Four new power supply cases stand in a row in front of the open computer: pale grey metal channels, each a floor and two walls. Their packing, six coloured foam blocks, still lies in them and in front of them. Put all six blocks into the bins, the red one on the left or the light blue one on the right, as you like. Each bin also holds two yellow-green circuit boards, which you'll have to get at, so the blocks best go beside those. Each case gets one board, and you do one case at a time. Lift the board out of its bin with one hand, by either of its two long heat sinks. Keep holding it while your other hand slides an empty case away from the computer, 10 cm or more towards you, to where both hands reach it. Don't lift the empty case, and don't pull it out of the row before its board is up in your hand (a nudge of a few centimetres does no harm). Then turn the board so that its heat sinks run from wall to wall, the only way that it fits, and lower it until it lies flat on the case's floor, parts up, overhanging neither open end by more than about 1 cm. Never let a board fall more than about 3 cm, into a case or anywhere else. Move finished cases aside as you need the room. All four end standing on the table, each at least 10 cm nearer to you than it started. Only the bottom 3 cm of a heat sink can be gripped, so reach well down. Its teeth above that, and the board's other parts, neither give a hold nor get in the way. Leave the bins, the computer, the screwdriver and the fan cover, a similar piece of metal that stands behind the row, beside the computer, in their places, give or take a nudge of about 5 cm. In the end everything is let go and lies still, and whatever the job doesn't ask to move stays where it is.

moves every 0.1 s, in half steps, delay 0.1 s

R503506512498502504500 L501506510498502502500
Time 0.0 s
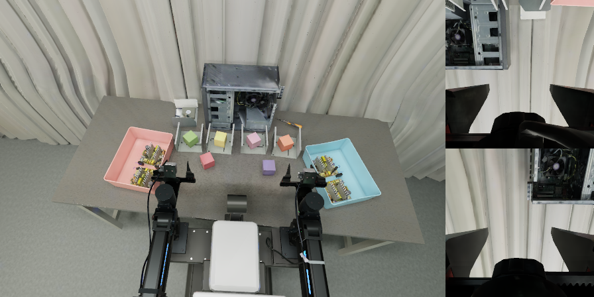C559 R576717357504505600400501504085 L451718362505511599400499506084

R504512524493506505500 L502514522496504504500
R509524555484518517500 L505526551489512511500
R517532580479530528500 L505532573484520517500
R525532603470546543500 L509536597473532526500
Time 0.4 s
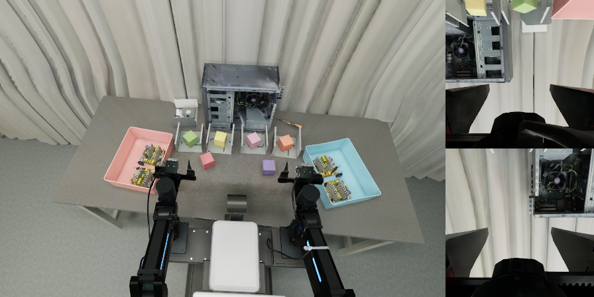C559 R576724363508519598401496509085 L451726368509523597401496510084

R527532617461558553500 L513534616467540533500
R527550619448566561500 L513550620456548540500
R526574611436570566500 L511568614444552543500
R525582603429570568500 L510580607436552544500
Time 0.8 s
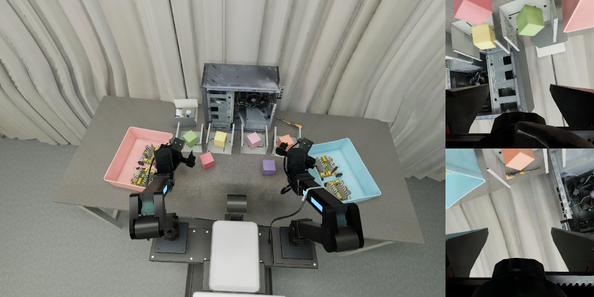C559 R580730387528552581415475546085 L453734391524551583408483536084

R523586593427570568500 L511588599431554546500
R520588588430566564500 L509588595432552544500
R516588586432562560500 L505588593434550544500
R514600570441548547500 L502588587440542539500
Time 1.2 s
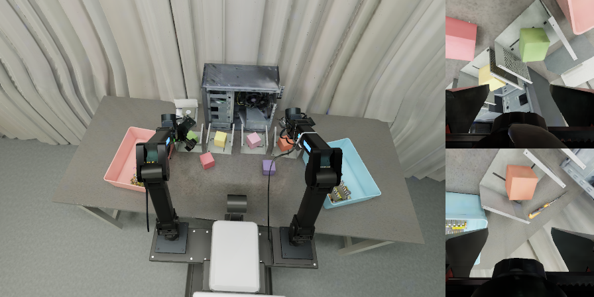C559 R583743411524589539454475585085 L454749415525584547431482570084

R509612553450536536500 L502584581445538533500
R504608522458520520500 L503578555460526522500
R502600502465510509500 L499574528471516513500
R501572488474504502500 L497558510481508506500
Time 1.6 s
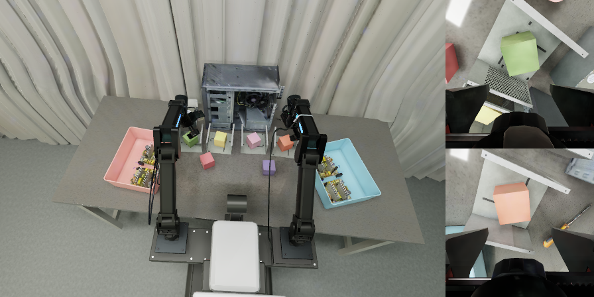C559 R585763425510599510475493597085 L456764432514598516450493587084

R501552484482502500500 L498544500490504503500
R503528484490502499500 L501526494494502499500
R503518488494502499500 L502514496
R503514490494502499500 L502512496
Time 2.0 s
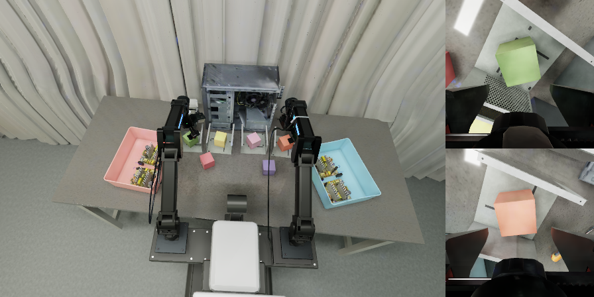C559 R585768424509600504476498597085 L455768433513598513452495587084

R505510492 L502512496
R505512490 L502510496
R505516486494502499500 L502512496
R503512488494502499500 L502508496
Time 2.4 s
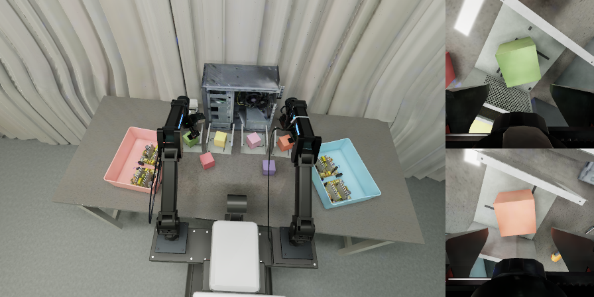C559 R585768424509600504476498597085 L455769433513598513452495587084

R502506496 L502504498
hold
hold
hold
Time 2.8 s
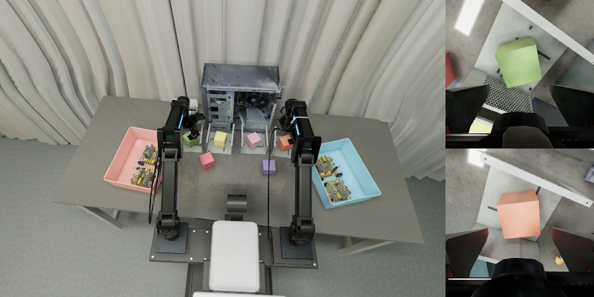C559 R585769423509600502477500597085 L456769433514598513452495588084

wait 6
R502510502 L500512500494500501500
R502524502 L500524500490500501500
R502546502 L501548492490500501500
R504562502 L501562492492500501500
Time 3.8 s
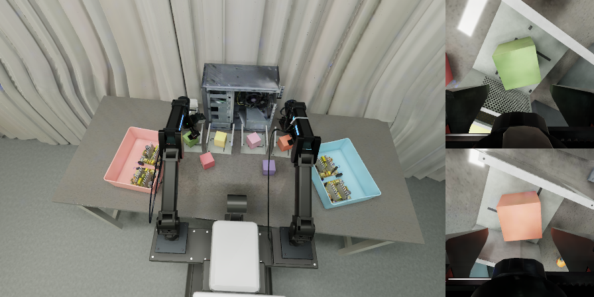C559 R585773423509600501477501597085 L456774432514599508452500588084

R504552504 L502550500
R503536506 L502536502
R504514504504500498460 L502512504504500500460
R502506502502500498460 L502504504504500500460
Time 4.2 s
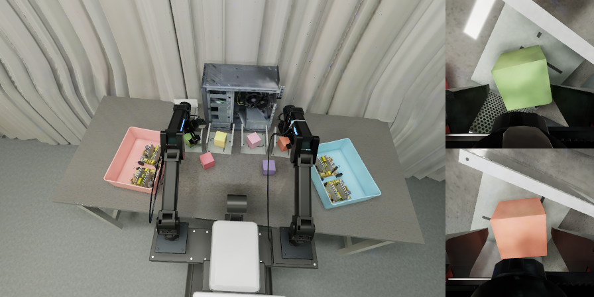C559 R585781423509600501477501597078 L456782432514599506452501588078

R502498504502500500460 L502496504502500500460
R501492506504500500460 L502492504502500500460
R500494502502500500460 L500494504502500500460
R500494502502500500460 L500498500500500500460
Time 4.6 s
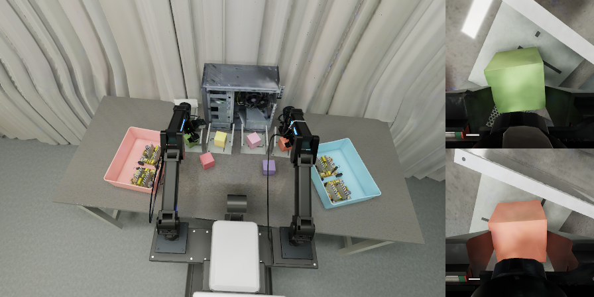C559 R585782422510600501477501597056 L456782432514599507452501588056

R502492504 L500496502
R502494504 L500496502
hold
hold
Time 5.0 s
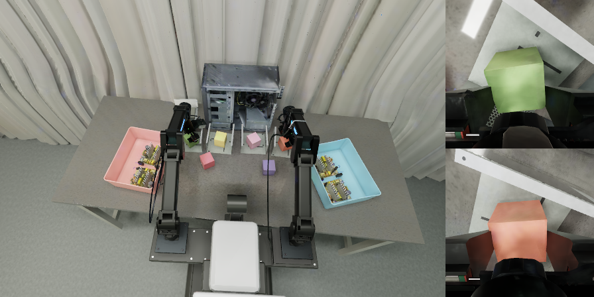C559 R585781423510599502477500597056 L456782432514599507452501588056

hold
R500484500 L500484500
R500470500 L500472500502500500490
R500430500506500499490 L500436502506500501490
R498398500510500499490 L500408502510500501490
R517372494514500499490 L486384499514500499490
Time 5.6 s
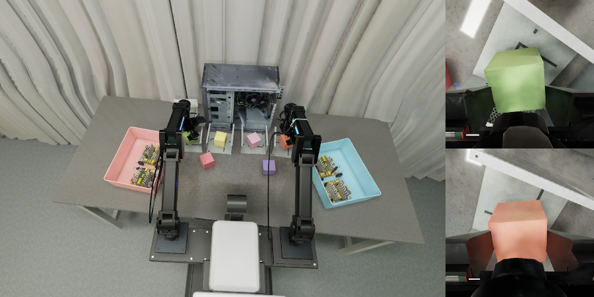C559 R586773423510599505477498597056 L456774432514599509452498588056

R532370485514500497490 L472376495514500499490
R575400469506500499490 L445400491510484499490
R606432462500502498490 L427426485506470499490
R631478450496504498490 L409464481502444496490
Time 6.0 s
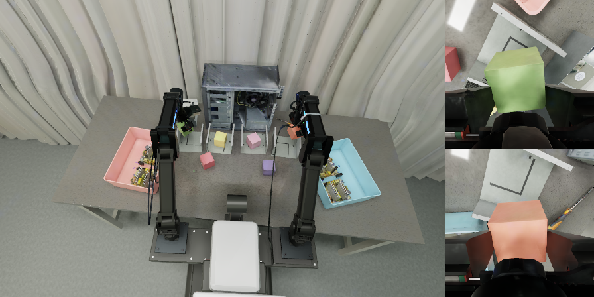C559 R598749420512598513479489597056 L447750431513597520446491583056

R638498447496504498490 L401480485505424494490
R637508453498502496490 L396496490507406493490
R637510457500502496490 L394500494509394493490
R637512457500502496490 L394504494511384493490
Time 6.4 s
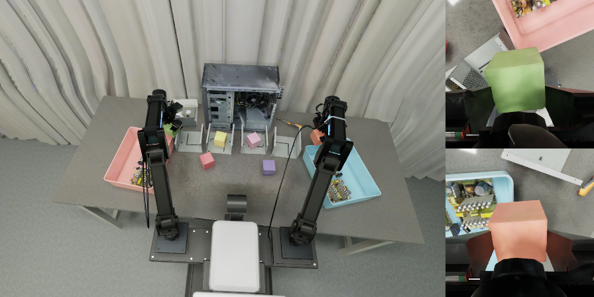C559 R625749409514598510484492598056 L429748427506597526410494544056

R639512455498502496490 L392504492511380493490
R628534460 L390502492511378493490
R616556459496498502490 L388502492511376493490
R573588475491498507490 L389504488511380495490
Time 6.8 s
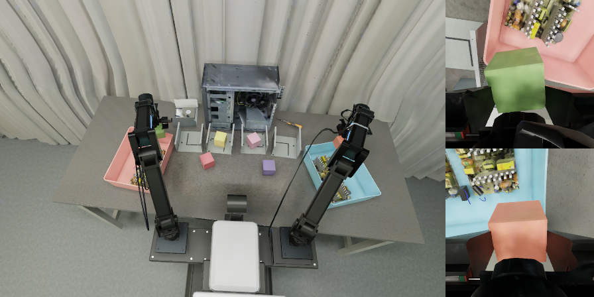C559 R652753401517598509488493599056 L409749425490595528404498471056

R537608489487496511490 L389506486509386495490
R506610499487496511490 L389512484507396495490
R492604501489496511490 L389516480506404497490
R494570503495496506490 L398536478500430498490
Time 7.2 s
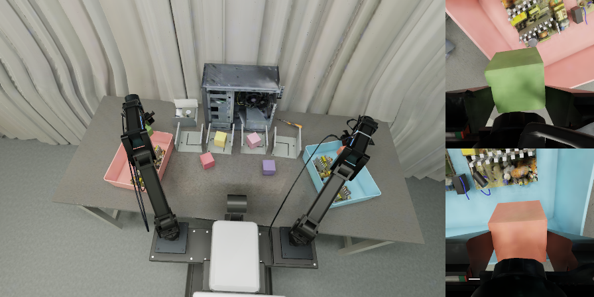C559 R657771399512599502487499599056 L392750423479595523436504423056

R498548504 L403552481498452498490
R499524506 L435582484490474497490
R498516504 L461602486484488497490
R496512502 L485602493484496497490
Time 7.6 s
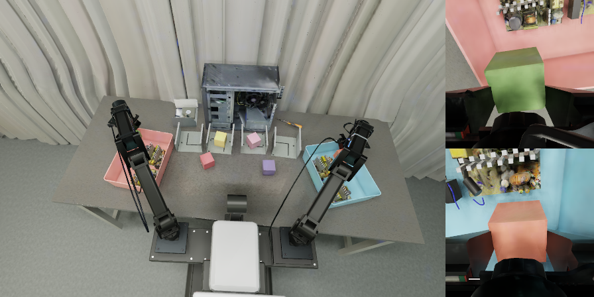C559 R657778399511599501487501599056 L377761420477596514460504409056

R496508502 L496594496488500499490
R498504504 L496562500494500501490
R498506502 L494540503
R498504502 L490516503
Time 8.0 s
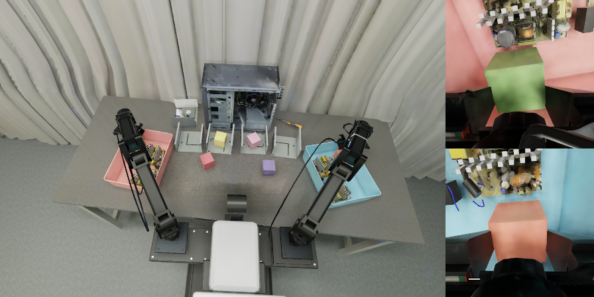C559 R656778399511599501486500599056 L377777419481598507460499409056

R498504502 L490508501
R498504500 L492506497
L492506497
L492506497
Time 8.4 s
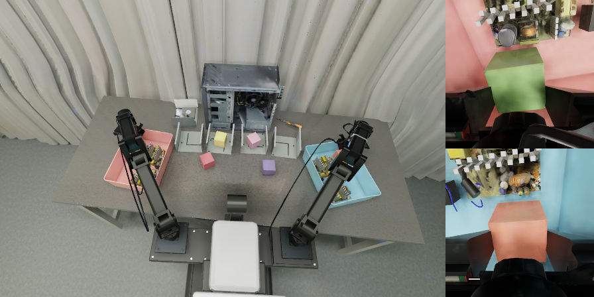C559 R656779399510599501486500599056 L377778419481598508460500409055

L492506497
L492504497
L494504497
L496502498
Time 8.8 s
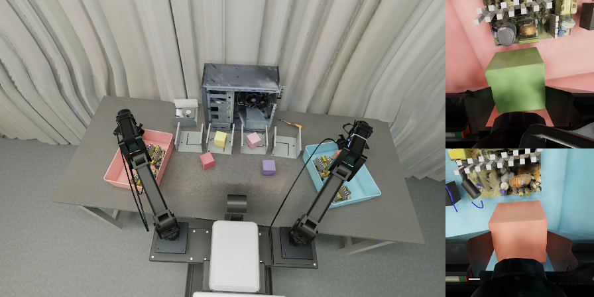C559 R656779399510599501486500599056 L376778419480598508460499408055

hold
hold
hold
hold
R500498500502500500517 L500498500500500500517
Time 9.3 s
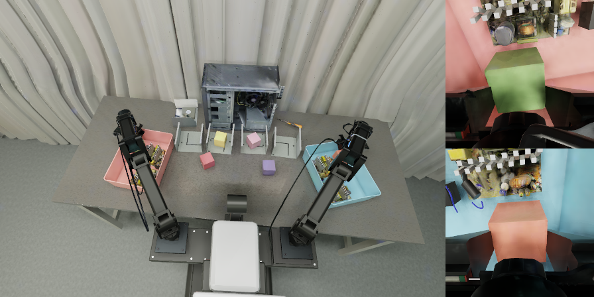C559 R656779399510599501486501599056 L376779419479597508460498408055

R500498500502500500517 L500500500500500500517
R502496502502500500515 L500500500500500500514
R504494502
R502482500 L500484500
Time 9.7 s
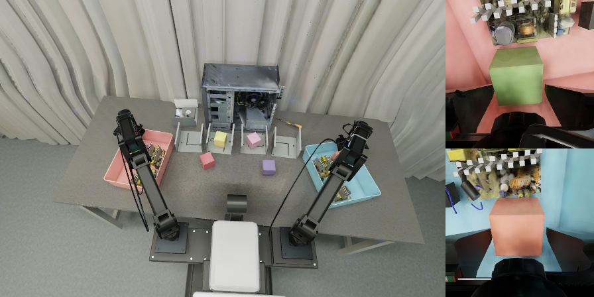C559 R656779400510599502486499599072 L376779419479597508460498408070

R500474498500502500500 L500468500502500502500
R492440497504502496500 L508432501506500505500
R486412497507502495500 L514404503510500505500
R456414498509492493510 L551416511510508505511
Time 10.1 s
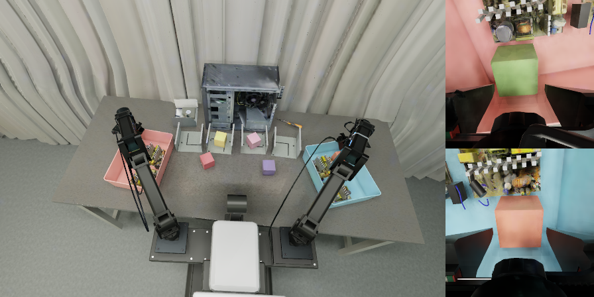C559 R655772398510599502486499599072 L376771418478597509460499408070

R424442493505482494510 L589444512504516502511
R389476488500462496506 L631476518500530500506
R366492491503448494500 L651490520500540498500
R360496491505436494500 L653492520502548498500
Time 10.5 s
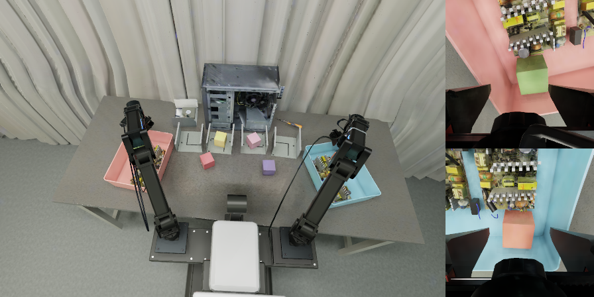C559 R638761395512599506470498596081 L394761420477597513449500414080

R360494493505428494500 L655492523502556498500
R360494491505422494500 L653492522502560500500
R356496489505418494500 L657492521500562498500
R354496488505418494500 L657492519500564498500
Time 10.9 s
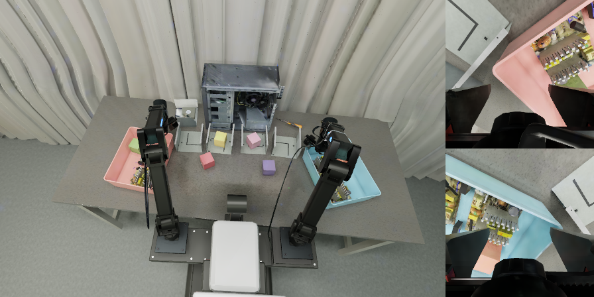C559 R607760391509599513426498567081 L427760424484597520419499441080

R354494488505420494500 L657492517500566498500
R354494488504424496500 L657494517500564498500
R355494486504430496500 L657492517500564498500
R361500485504442498500 L657494515498558498500
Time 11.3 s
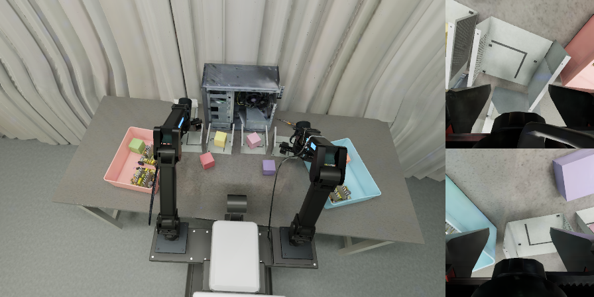C559 R583760389505598517404499529081 L453759427493597525404500473080

R367502485502450498500 L658498511496556498500
R405526489502470500500 L650502508496546498500
R436548494502486500500 L644506505496540498500
R472552499 L606530502492526499500
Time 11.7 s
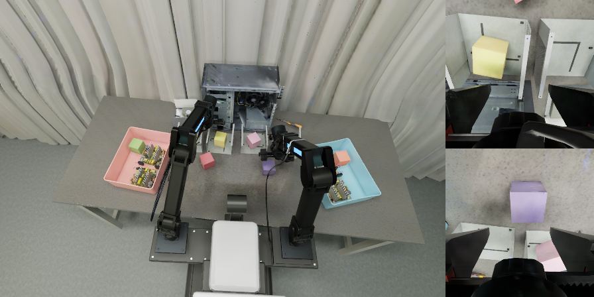C559 R560764385500598518400500500081 L486758431502597526400500508080

R488540503 L573554497488514501500
R499518506 L531556493486504503500
R500508502 L511544493490502503500
L504518496
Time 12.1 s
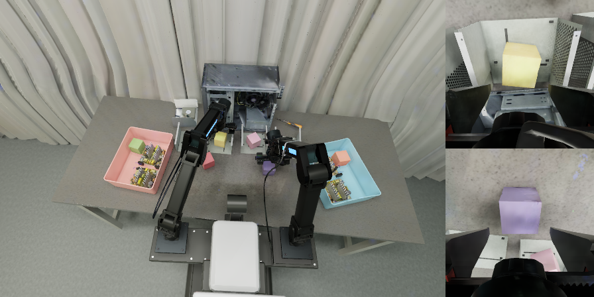C559 R558769386500598519400500499081 L494767430502598520401499515080

L504506498
L504502498
L504502498
L506500499
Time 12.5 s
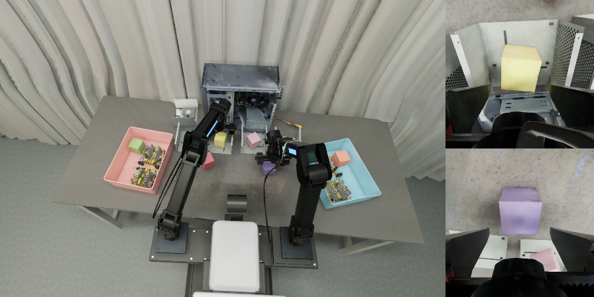C559 R558769386500598519400500500081 L494768431501598519401498515080

L504502498
L504502498
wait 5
R500512502 L502512498494498499500
R500524502 L502524498488498499500
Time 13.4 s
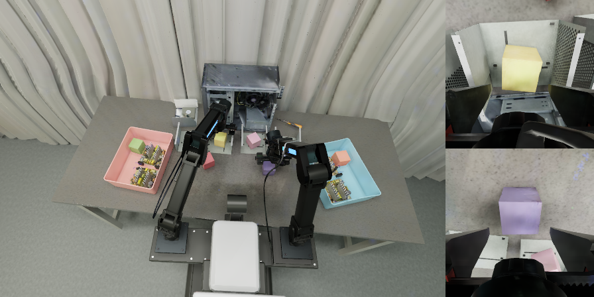C559 R558769386500598519400500500081 L495768431502598519401499515080

R500548500 L499550494488498501500
R500562502 L495566489490498501500
R500552504 L496552496
R499532506 L498534504
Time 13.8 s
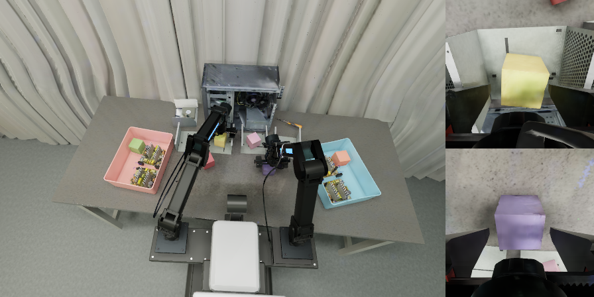C559 R558778385500598518400500500081 L495778429501599513401499515080

R499514506504500500460 L499514506502500498460
R502506502502500500460 L500504504502500500460
R502502500500500500460 L500502500500500500460
R502500500500500500460 L500500500500500500460
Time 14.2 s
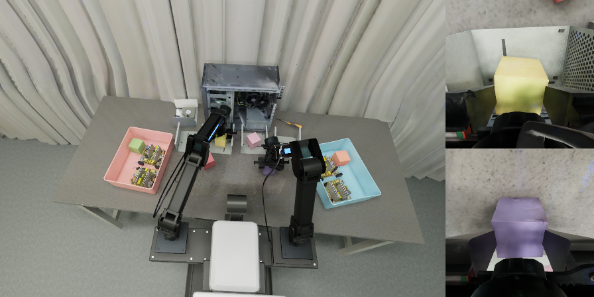C559 R558781386500598520400500500053 L495781430502599513401500514054

R502500500500500500460 L500500500500500500460
R502500500500500500460 L500500500500500500460
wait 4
R500486500 L500486500502500500490
R500472500 L500472500
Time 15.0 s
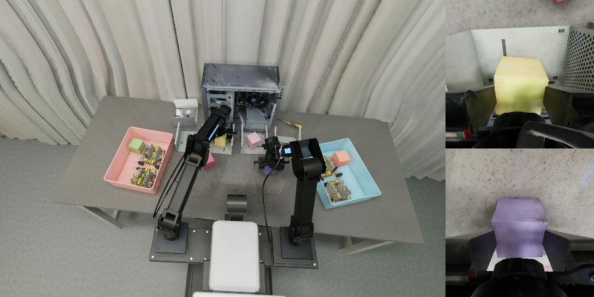C559 R558781386500598520400500500053 L495781430502599513401500514054

R500430500 L500432502508500497490
R500396500 L500400502515500493490
R516372498 L487368507523500492490
R535366491 L471360505527500490490
